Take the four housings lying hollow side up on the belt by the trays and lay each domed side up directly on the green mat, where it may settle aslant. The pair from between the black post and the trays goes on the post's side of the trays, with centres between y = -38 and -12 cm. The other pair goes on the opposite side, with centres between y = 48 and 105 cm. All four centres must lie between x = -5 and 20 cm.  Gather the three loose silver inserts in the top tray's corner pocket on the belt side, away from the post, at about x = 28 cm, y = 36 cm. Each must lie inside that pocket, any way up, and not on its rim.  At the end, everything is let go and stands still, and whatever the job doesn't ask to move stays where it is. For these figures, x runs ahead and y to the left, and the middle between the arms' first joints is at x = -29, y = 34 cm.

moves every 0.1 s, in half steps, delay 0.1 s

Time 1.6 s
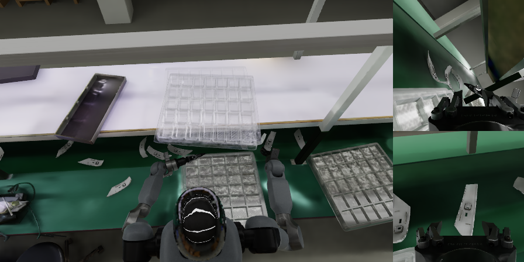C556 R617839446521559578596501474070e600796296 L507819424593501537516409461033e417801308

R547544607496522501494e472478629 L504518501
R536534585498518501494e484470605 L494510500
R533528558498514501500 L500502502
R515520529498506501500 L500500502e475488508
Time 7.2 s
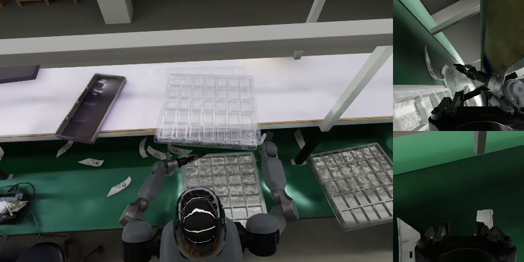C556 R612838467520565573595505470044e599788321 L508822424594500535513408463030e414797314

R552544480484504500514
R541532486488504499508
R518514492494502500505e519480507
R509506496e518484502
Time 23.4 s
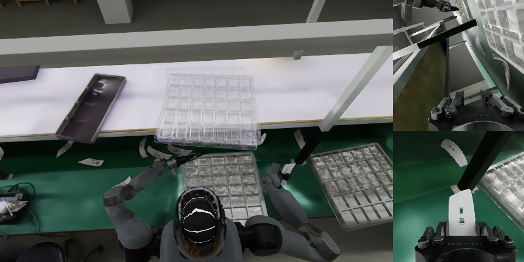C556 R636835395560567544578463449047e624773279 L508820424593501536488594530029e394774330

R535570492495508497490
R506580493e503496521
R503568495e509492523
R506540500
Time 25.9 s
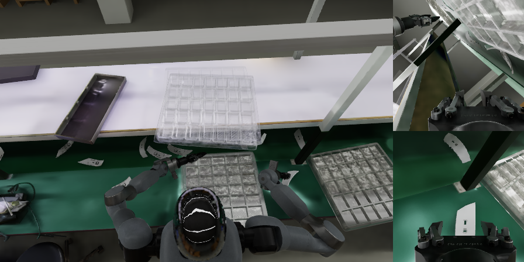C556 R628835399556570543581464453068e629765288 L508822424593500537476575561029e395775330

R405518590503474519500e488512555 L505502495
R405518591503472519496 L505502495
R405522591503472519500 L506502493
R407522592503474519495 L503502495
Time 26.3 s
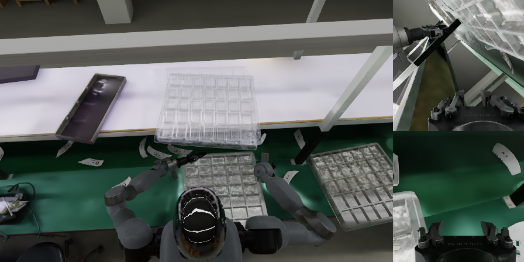C556 R608840418535576555593478471066e626769298 L508822424593500537476576561029e395775330

R405522591503474521500e479506567
R407520590503476519500e482496570
R416518588504476517500
R431516569502480515500
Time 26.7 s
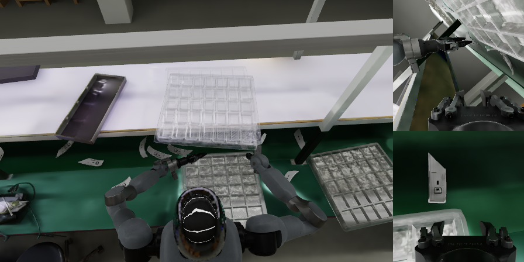C556 R587844436511578561599494489063e621772310 L508822424593500537476576561029e395775330

R452514550499486510500
R477506527501494504500e495488530
R491502510e504486516
hold
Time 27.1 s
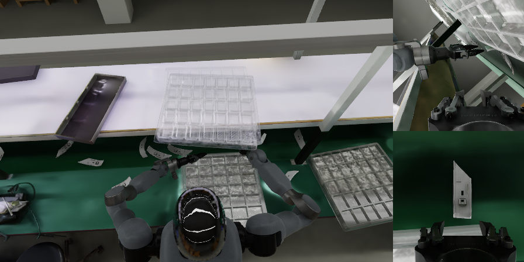C556 R578846445501578563600501498063e618772318 L508822424593500537476576561029e395775330

hold
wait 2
R503510511
R503522521
R500534531
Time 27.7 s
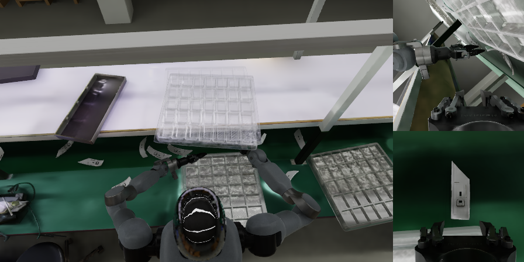C556 R579848446502578563600500497063e617771319 L508822424593500536476576561029e395775330

R498542534e483490543
R500542533e484484546
R504540532
R500530523
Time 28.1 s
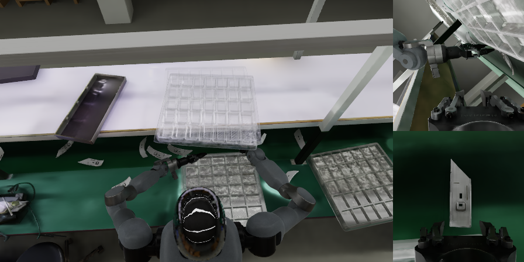C556 R579855453501578563600500497063e614771326 L508822424593500536476576561029e395775330

R497522514
R498510510498498500465e495488519
R494506507498498500465e501482519
R499500504500500500475
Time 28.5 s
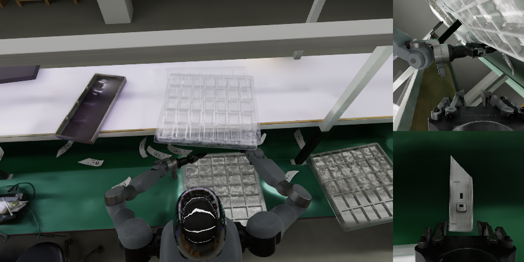C556 R579859456501578562600500498048e612771329 L508822424593500536476576561029e395775330

R502500500500500500485
R502500500500500500485
R500500500500500500485
hold
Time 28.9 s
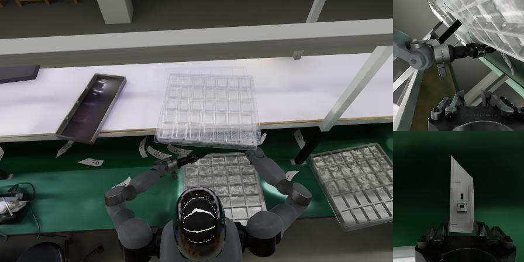C556 R579859456501578562600500498043e612769330 L508822424593500536476576561029e395775330

hold
R498488500
R498474500502500499490
R498442501515498500490
R494418500527498501490
R477424478532494502490
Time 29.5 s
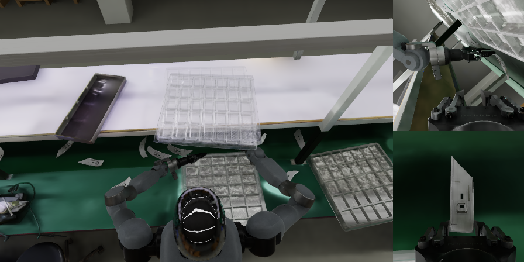C556 R580851457502574568600500498043e615768327 L508822424593500536476576561029e395775330

R451436459534490502490
R425468430526484504490
R405486412519478505490
R398496404516478504490
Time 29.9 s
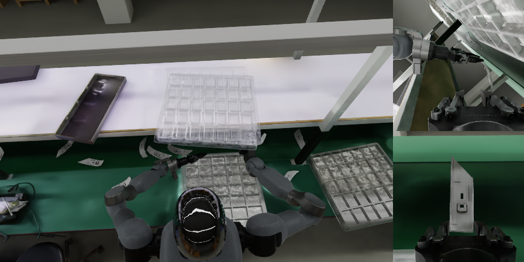C556 R570839448495556583600501506043e623765316 L508822424593500536476576561029e395775330

R396496404516478504490
R398496404516478504490
R401498403516478504490
R402496405515478506490e498524458
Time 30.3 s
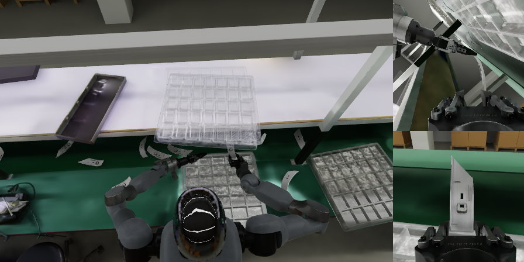C556 R549836430480544588598501521043e626766308 L508822424593500536476576561029e395775330

R406498408515480506490e494528457
R424498427511486505490
R442500444507488504490
R470498472505494503490
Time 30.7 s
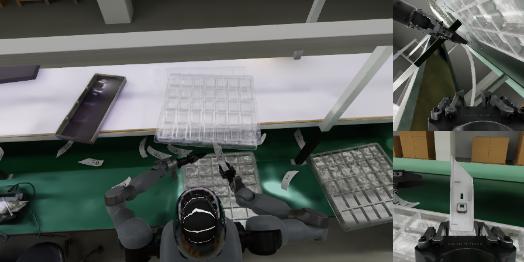C556 R533835414468534588594500534043e625769302 L508822424593500536476576561029e395775330

R488502489
hold
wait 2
L515498508
L529496518504500501500
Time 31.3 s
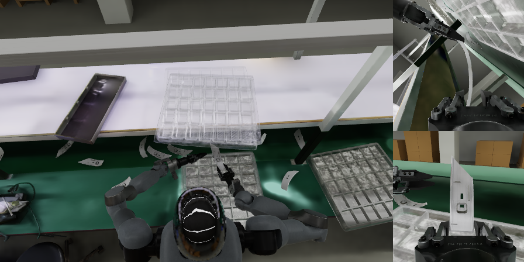C556 R530835412466532588593501536043e625770302 L509822424593500536476576561029e396775330

L543494525
L546496532504498501500
L546498530
L543500527
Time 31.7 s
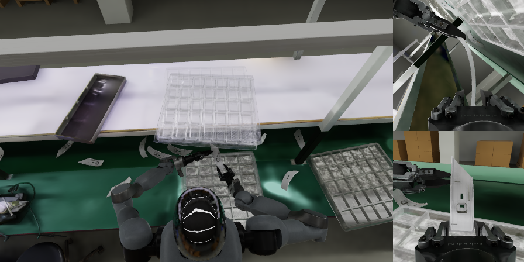C556 R530835412466532588593501536043e625770302 L519821428593498536477574563029e403776334

L528502521
L517502515
L505504512502498500470
L502502509502498500470
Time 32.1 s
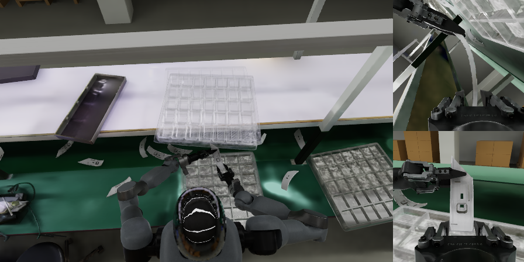C556 R530835412466532588593501536043e625770302 L525821431593498536477574563024e408777337

L499502506500498500481
hold
hold
hold
R502500499500500500524
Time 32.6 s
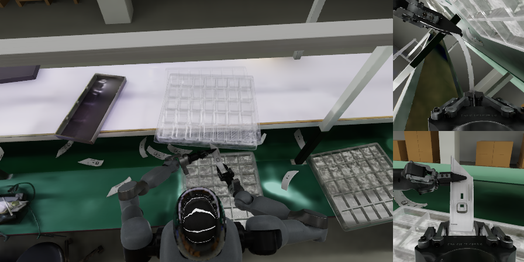C556 R530835412466532588593501536043e625770301 L525821431593498537476574563004e409778337

R503500497500500500524
R504498493500500500519
R505496489500500500506
R511490474
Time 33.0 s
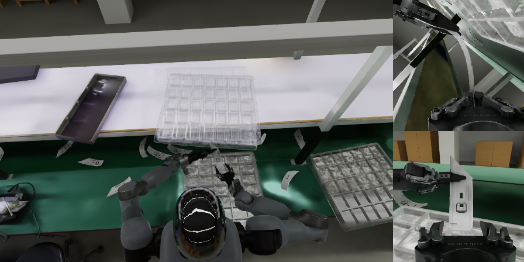C556 R530835411466532588594501535065e626769301 L525821431593498537476574563004e409778337

R515484458
R520474439
R522464429
R507446463497498497500 L500500502481500493497
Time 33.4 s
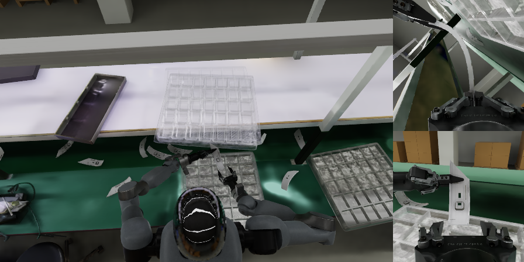C556 R535830403467532589594501535065e629763297 L525821431593498537476574563004e409778337

R492434500 L500500502462502486497
R477410542500500500500e503494505 L500502500440502477497
R473410559e495510513 L500502500421500470497
R467402566502500500500 L500504498413500468497
